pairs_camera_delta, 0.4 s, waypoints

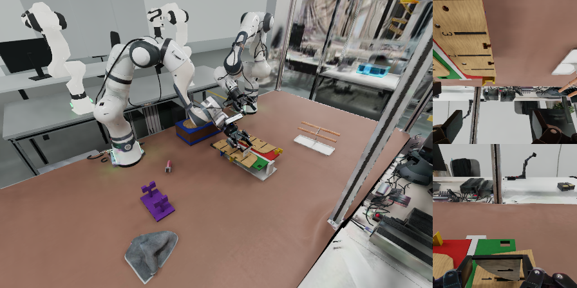R 161 22 1054, 62 73 -29, -72 39 -57, 65. L 210 -193 1206, 59 78 -19, 72 -41 56, 85. Camera 775, 0 -82 -58

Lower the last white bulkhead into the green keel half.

R: position x=+0 y=+5 z=+4 grip=-11 | L: position x=+0 y=+0 z=+0
